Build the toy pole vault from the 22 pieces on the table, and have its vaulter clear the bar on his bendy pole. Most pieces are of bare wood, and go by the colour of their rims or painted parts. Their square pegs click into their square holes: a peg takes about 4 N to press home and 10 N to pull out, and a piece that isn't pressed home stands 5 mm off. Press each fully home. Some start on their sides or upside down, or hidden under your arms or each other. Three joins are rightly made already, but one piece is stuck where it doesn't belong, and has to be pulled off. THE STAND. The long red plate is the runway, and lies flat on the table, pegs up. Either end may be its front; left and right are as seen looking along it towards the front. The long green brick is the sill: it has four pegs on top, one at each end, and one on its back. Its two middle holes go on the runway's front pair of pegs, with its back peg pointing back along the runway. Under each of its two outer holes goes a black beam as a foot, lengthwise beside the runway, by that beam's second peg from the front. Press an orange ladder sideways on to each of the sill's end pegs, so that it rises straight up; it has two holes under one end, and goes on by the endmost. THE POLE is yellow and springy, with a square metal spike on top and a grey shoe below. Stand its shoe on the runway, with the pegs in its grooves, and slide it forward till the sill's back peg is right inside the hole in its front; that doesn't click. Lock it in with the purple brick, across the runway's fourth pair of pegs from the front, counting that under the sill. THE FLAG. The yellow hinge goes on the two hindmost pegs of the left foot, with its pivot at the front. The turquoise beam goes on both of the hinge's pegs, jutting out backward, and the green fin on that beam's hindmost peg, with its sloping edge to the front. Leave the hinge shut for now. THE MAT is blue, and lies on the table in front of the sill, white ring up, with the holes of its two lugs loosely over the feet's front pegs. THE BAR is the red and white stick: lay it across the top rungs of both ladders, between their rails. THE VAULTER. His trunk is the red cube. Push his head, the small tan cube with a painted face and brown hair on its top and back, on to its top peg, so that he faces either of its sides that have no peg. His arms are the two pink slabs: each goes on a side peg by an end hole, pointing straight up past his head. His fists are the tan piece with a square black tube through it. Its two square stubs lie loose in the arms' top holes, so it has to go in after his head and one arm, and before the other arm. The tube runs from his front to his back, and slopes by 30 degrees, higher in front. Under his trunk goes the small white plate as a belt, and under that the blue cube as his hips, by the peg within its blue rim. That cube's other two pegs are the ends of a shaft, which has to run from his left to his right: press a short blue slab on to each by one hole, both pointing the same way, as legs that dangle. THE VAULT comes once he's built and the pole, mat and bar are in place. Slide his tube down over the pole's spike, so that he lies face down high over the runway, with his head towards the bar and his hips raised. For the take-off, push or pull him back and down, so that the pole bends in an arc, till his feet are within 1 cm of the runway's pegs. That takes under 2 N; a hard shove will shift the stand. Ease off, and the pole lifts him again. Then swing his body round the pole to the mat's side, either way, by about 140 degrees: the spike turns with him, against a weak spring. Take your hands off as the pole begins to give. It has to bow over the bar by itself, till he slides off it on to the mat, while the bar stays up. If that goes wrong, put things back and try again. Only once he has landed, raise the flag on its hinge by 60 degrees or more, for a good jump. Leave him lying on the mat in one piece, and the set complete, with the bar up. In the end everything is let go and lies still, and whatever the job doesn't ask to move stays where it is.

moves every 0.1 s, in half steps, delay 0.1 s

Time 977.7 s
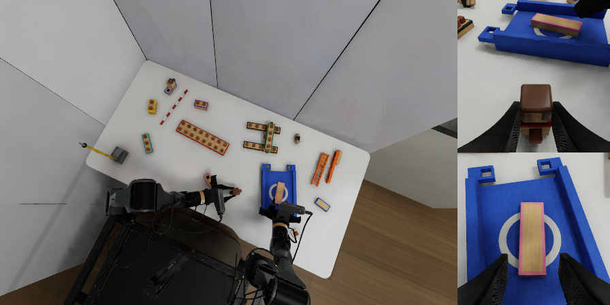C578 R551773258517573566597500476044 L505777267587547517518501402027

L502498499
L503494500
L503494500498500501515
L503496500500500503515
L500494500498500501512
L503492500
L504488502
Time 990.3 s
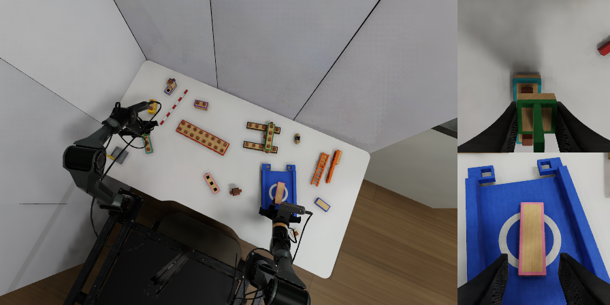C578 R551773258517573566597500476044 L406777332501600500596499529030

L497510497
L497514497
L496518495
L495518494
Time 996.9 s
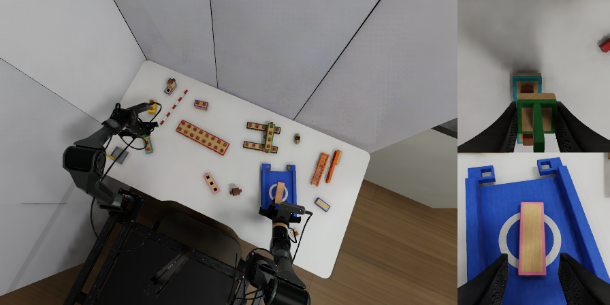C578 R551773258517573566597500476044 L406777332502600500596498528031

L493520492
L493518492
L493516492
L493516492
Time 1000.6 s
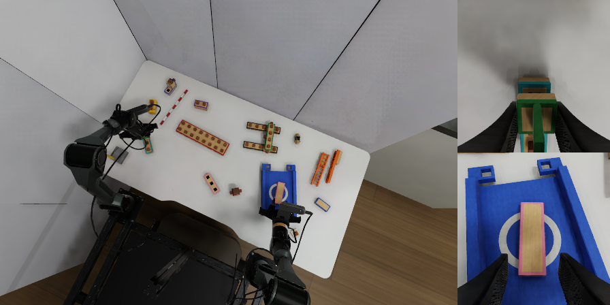C578 R551773258517573566597500476044 L404781331502600499596499529031

L497506503
L498508504
L498510504
L498514504
L497512503
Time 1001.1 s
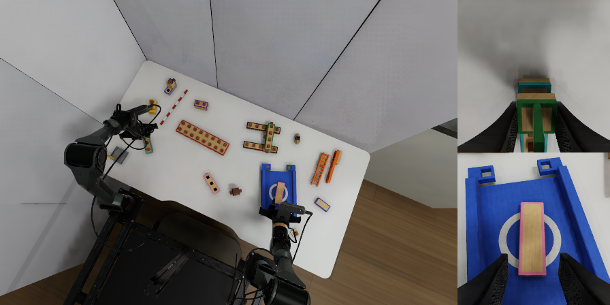C578 R551773258517573566597500476044 L404782331502600499596499529031

L498512501
L498512501
L498512501
L498512501
L498512501
L498512501
L497512503
L498500501
L500486500
L506482500
L511476501
L511470504
L514466507
L509472508
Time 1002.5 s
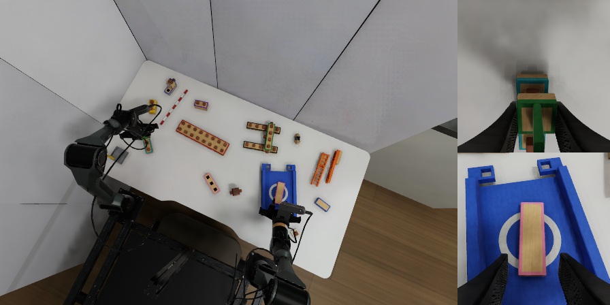C578 R551773258517573566597500476044 L405780331501600498596499530031

L505478506
L502484506
L502484506
L501486507
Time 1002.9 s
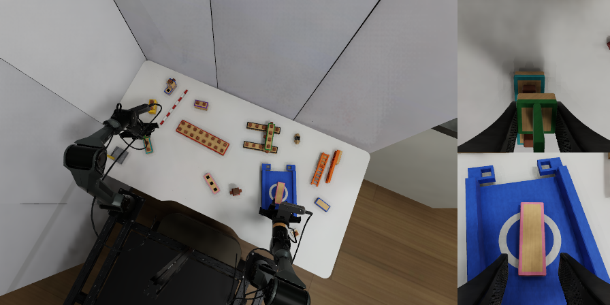C578 R551773258517573566597500476044 L406779331501600498596499530031

L502486506
L502486506
L502486506
L502486506
L502486506
L501488507
L501492504
L500496503
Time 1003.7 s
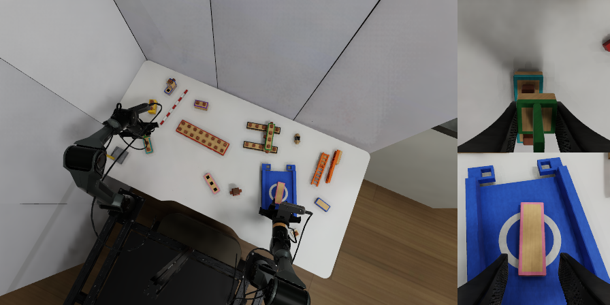C578 R551773258517573566597500476044 L406778331501600499596499529031

L501498502
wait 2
L498502501
L497506500
L496510501
L494512500500500497490
L493516498
L493518498
L493518495
L495516494
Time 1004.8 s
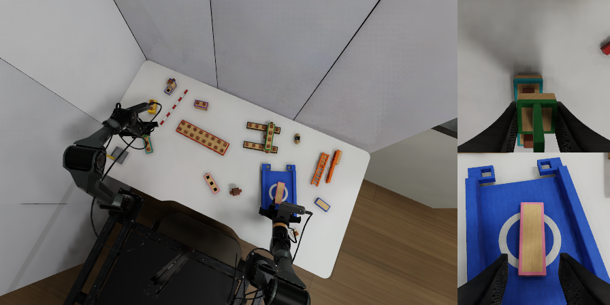C578 R551773258517573566597500476044 L406778332501600500596499528031

L496516493
L496514493
L496514493
L496514493
L499514493
L499514493
L498514491
L498514491
L499514493
L499514493
L498514494
L499514493
L499514493
L499514493
L499514493
L499514493
L498510494
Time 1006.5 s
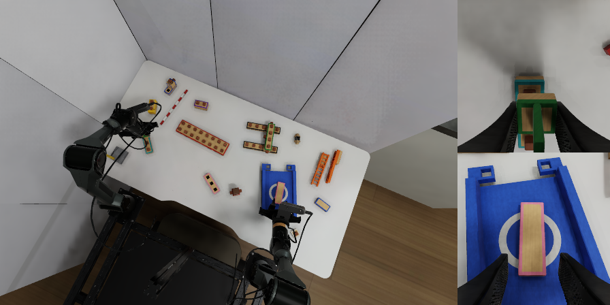C578 R551773258517573566597500476044 L405779332501600500596499529031

L497506497
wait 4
L497504500
L497504500
L497506500
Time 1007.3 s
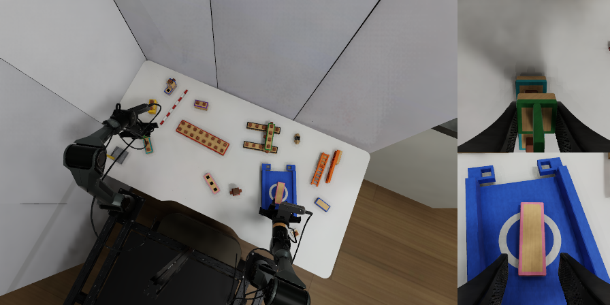C578 R551773258517573566597500476044 L405780331502600499596499529031

L497506500
L497506500
hold
hold
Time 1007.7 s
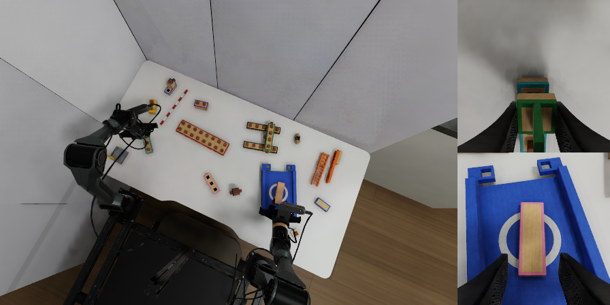C578 R551773258517573566597500476044 L405781331502600499596499529031

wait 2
L499500498498500501490
L499502498
L499502498
L497504500
hold
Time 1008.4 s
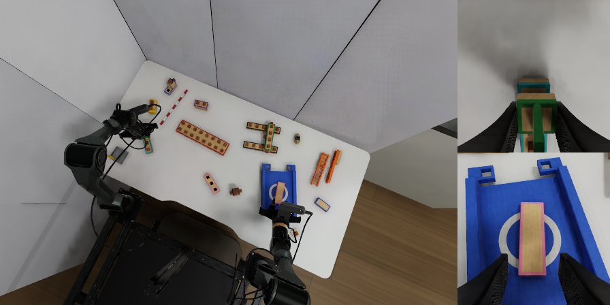C578 R551773258517573566597500476044 L405781331502600499596499529031

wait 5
L497500500
L496500501
L496504501
L498508501
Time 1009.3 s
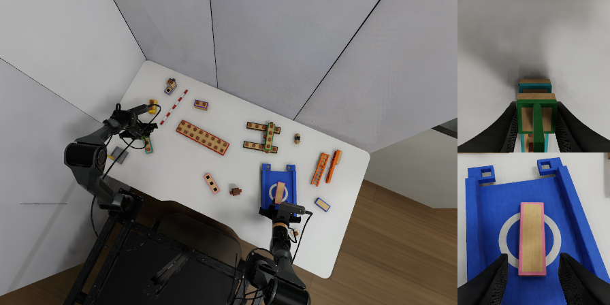C578 R551773258517573566597500476044 L404782331502600499596499529031

L500510500
L500510500
L499508498
L499504498
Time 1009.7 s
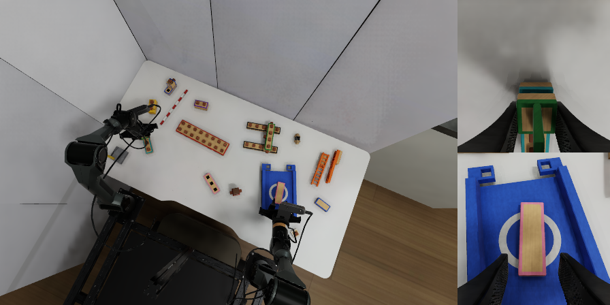C578 R551773258517573566597500476044 L404783331502600499596499530031

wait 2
L500508494497502503490
L498516489496500501490
L498522486493500501490
L497526481491502502490
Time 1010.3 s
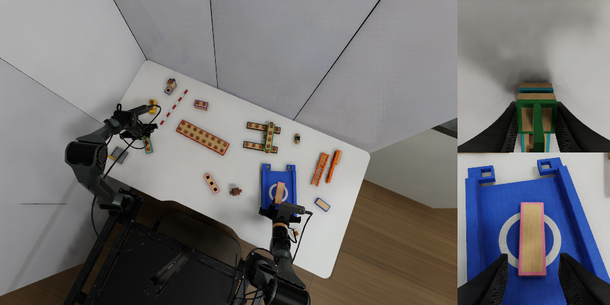C578 R551773258517573566597500476044 L404784331502600499596499529031

L497522481491500502490
L497520481493500501490
L499520480493502501490
L499520480491502502490
L499520480491500502490
L500514487496500501490
L499508493498502501490
L500504497
L500502500501502502490
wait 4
L500500500
L499496498
L499496498500500500515
L499498498500500500515
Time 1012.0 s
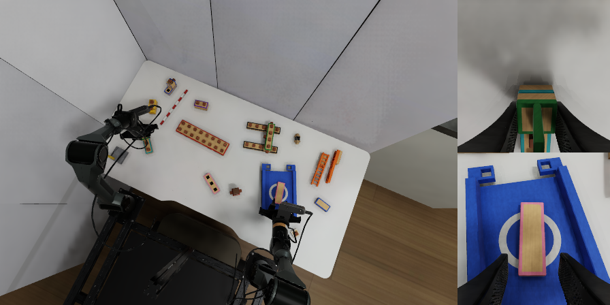C578 R551773258517573566597500476044 L404784331501600498596499529031

L500498500500500500512
hold
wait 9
R510502505494512508500 L500482500
R519506510485522516500 L500466500
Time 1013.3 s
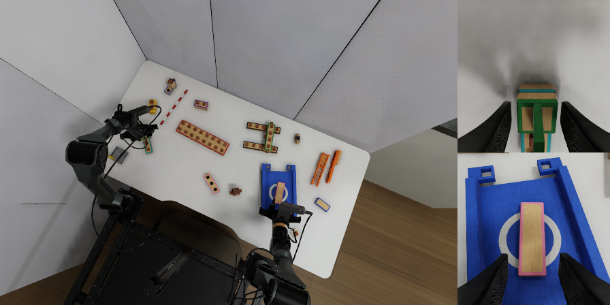C578 R551773258517573566597500476044 L404784331501600498596499529044

R523504517478534527500 L500446503
R521500519475542532500 L501434504
R513498515475542535500 L501428504
R502496511476538534500 L500428503
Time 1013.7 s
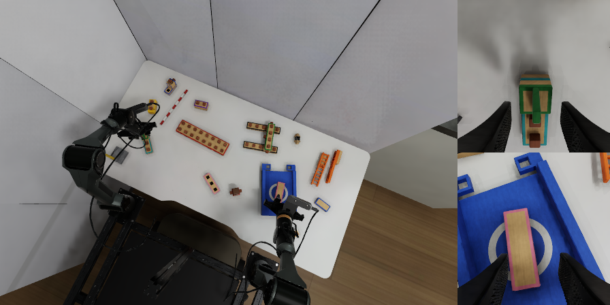C578 R556772262518581555590508457044 L404777331502600498596499529044

R488494510474540538500 L498418501
R481494511471544543500 L500408500
R464490510465548548507 L499432498
R448486510462550554507 L499462498
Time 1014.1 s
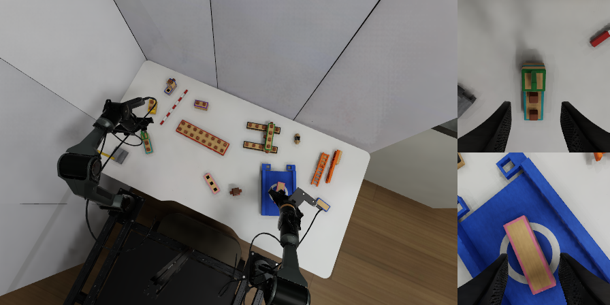C578 R555769266512590541574520436046 L404764332502600499596499529044

R424482513459550559506 L499486498
R408480513455550565500 L499494498
R390480513451544566500 L498494501
R376480512448540566500 L500494503
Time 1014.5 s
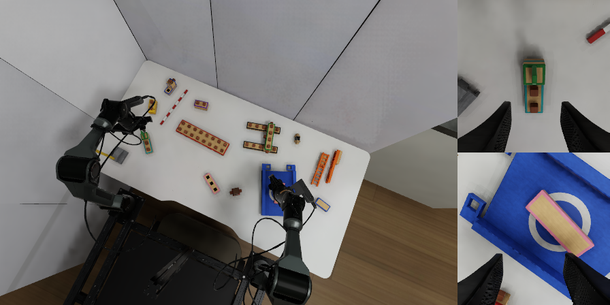C578 R545764272490597521545523414054 L404762331502600498596499529044

R362492508444532564500 L498494501
R355502503443526562500 L498494501
R373524490452516549500 L500494503
R395542479462508535500 L500494503
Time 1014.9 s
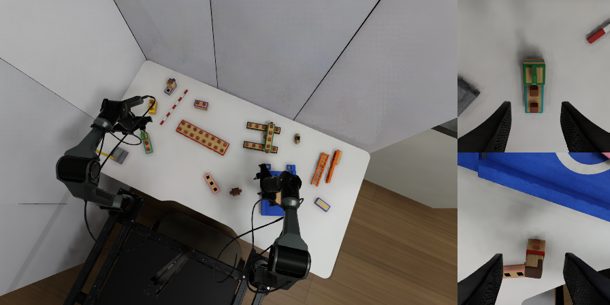C578 R526763276460592500522510403054 L404762331502600498596499529044

R435534480477502520500 L500494503
R466518485487500509500 L498494501
R484508487491500505500 L498494501
R490506488493500504500 L500494503
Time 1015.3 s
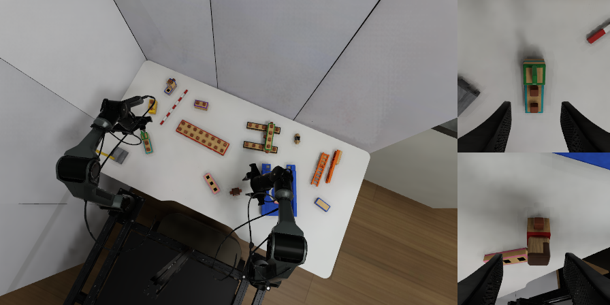C578 R517767275451587492519502402054 L404762331502600498596499529044

R490506488493498504500 L500494503
R490506488493498504500 L500494503
R490504488493498504500 L498494501
R490504488493498504500 L498494501
R490504488493498504500 L500496500
R490504488493498504500 L501496502
R490504488493498504500 L501496502
R490504488494498502500 L501496502
R492502491 L500496500
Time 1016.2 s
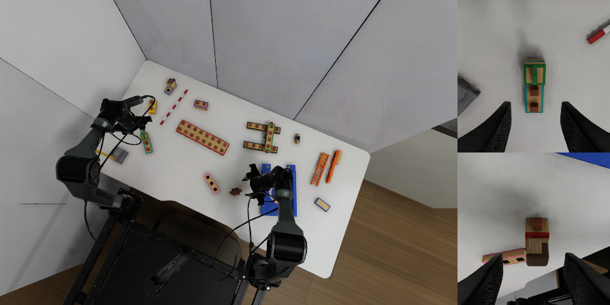C578 R516767274451587491519501402054 L404761332501600498596499529044

R495500494
R496500493
R496500493
R496500493
R496500493
R498500494
R498502494
R497502497
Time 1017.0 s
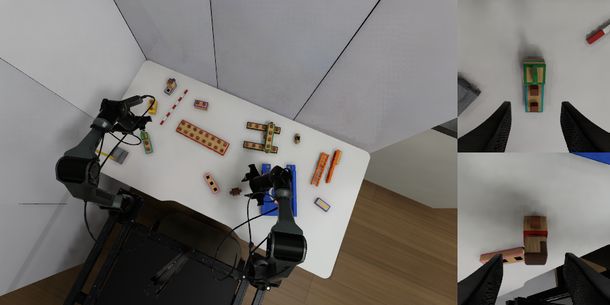C578 R516767274451586490520500402054 L404761332501600498596499529044

R497502497
R497502497
R499502496
R499502496
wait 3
R485522495
R472544492
R465558493
